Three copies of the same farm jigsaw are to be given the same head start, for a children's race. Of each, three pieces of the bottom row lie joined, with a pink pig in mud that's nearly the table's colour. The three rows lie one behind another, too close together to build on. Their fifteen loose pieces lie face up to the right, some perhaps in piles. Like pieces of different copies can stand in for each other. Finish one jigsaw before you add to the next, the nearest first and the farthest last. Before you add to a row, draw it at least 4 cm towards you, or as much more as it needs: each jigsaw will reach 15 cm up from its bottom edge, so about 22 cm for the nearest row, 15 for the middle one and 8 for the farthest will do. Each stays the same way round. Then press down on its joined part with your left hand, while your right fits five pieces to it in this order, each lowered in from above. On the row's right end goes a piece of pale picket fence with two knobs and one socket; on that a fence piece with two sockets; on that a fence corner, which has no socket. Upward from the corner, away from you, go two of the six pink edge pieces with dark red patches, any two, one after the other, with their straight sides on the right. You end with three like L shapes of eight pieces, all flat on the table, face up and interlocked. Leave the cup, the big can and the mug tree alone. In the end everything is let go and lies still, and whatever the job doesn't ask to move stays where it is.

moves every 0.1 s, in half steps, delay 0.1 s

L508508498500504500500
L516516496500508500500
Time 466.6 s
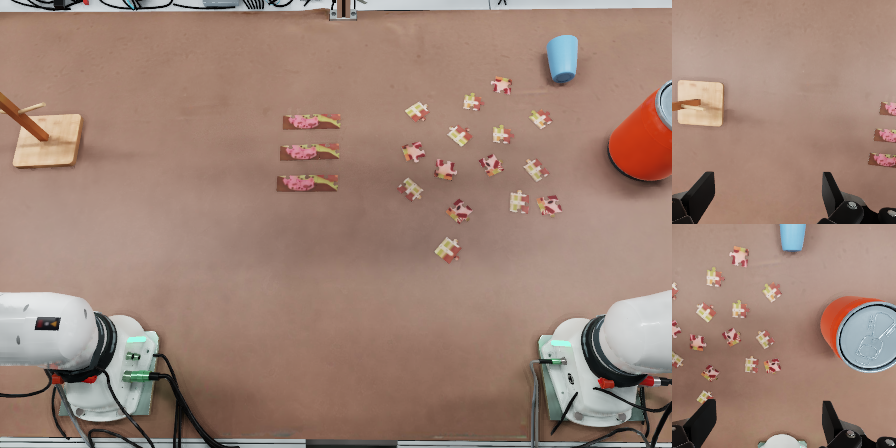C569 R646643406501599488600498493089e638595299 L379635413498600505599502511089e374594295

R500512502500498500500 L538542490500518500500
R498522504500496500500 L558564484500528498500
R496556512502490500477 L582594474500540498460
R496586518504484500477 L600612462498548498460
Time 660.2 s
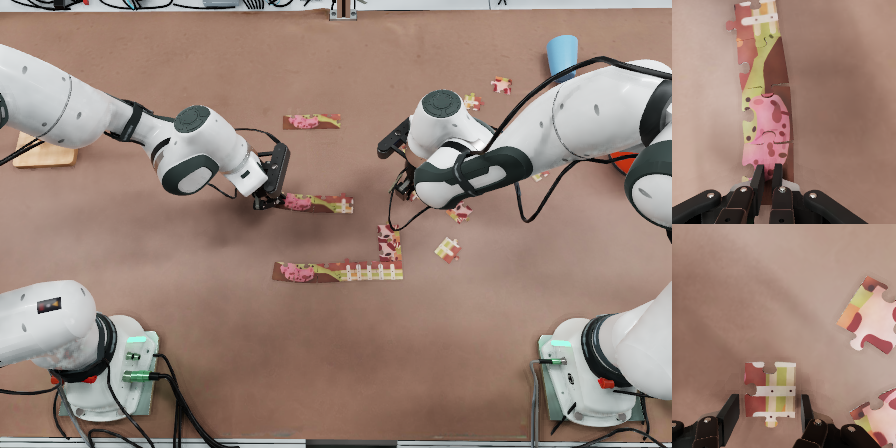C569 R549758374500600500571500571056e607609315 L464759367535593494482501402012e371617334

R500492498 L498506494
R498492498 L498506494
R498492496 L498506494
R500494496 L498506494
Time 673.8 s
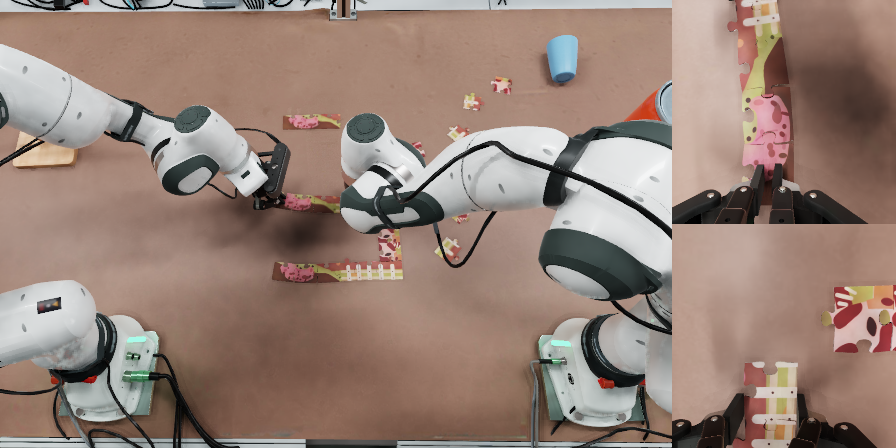C569 R514759364500600500499500400048e583619302 L465759367536593494482501402012e371617335

R500504504 L496506494
R500502506 L496506494
R498502506 L496506494
R498502504 L496506494
R498502504 L496506494
R498502502 L496506494
R496502502 L496506494
R498502502 L496506494
L496506494
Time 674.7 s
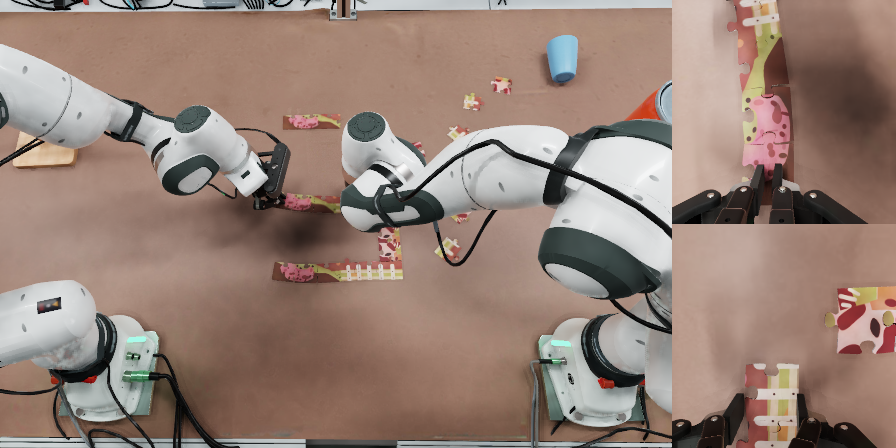C569 R514759365500600500499500400048e583619302 L465759367536593494482501402012e371617335

L496506494
L496506494
L496506494
L496506494
L496506494
L496506494
L496506494
R500492498500500500517 L496506494
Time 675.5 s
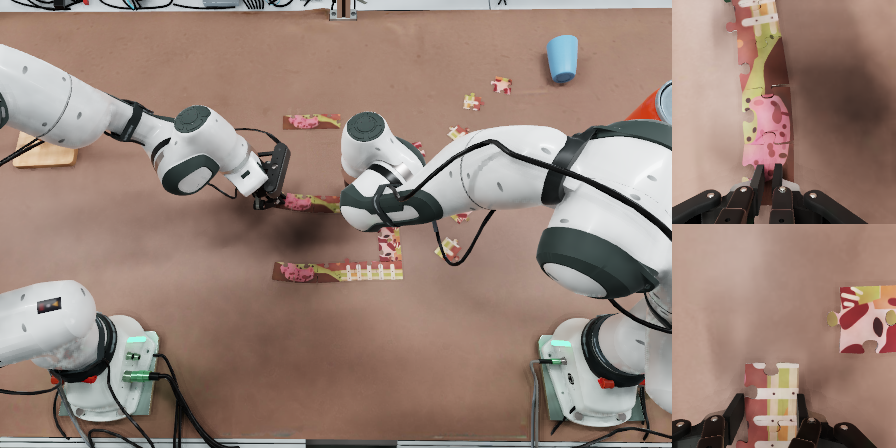C569 R514760365500600500499500400048e582619303 L465759367536593494482501402012e371617335

R500484498500500500517 L496506494
R510470492500494500516 L496506494
R522458486500490498500 L496506494
R556452468498478498500 L496506494
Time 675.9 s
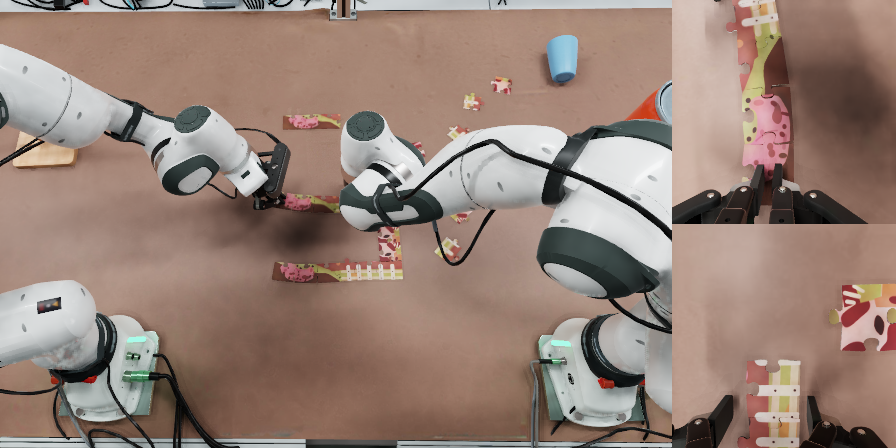C569 R513759365499600500500500400066e583619302 L465759367536593494482501402012e371617335

R588450450498468498500 L496506494
R632460426500454498500 L496506494
R660468408502444498500 L496506494
R678474395502436500500 L496506494
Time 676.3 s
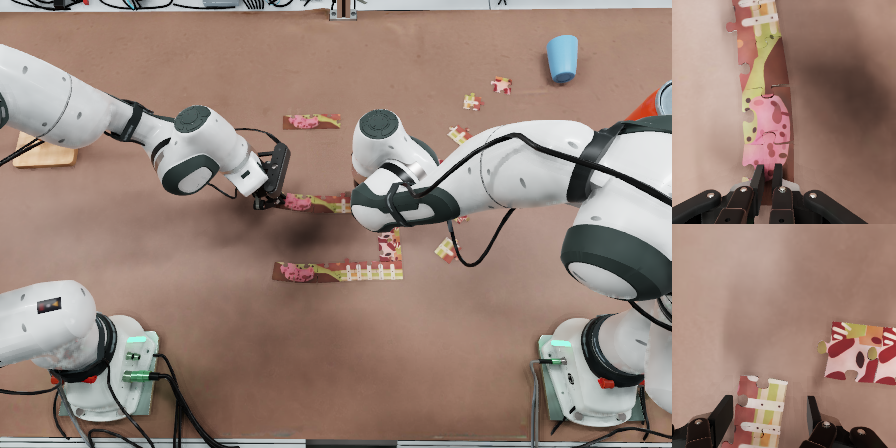C569 R521755361500600499517499401066e589613300 L465759367536593494482501402012e371617335

R684476387502432500500 L496506494
R684476387502430500500 L496506494
R682476389504430500500 L496506494
R664478399504438502500 L496506494
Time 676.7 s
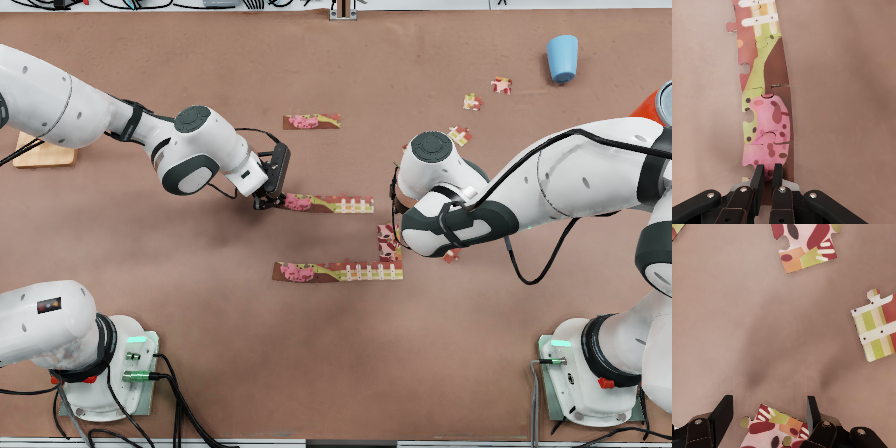C569 R545755348501600498549498413066e602603296 L465759367536593494482501402012e371617335

R646482408504444502500 L496506494
R610490428504458504500 L496506494
R580498444504468502500 L496506494
R548506464502480502500 L496506494
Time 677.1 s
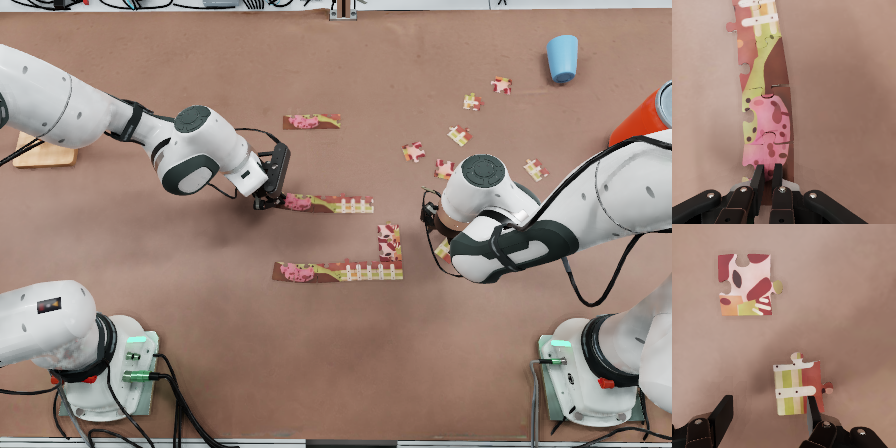C569 R563755337501600499569498428066e613597291 L465759367536593494482501402012e371617335

R528512476502488502500 L496506494
R518510484502494502500 L496506494
R514510488 L496506494
R512508488 L496506494
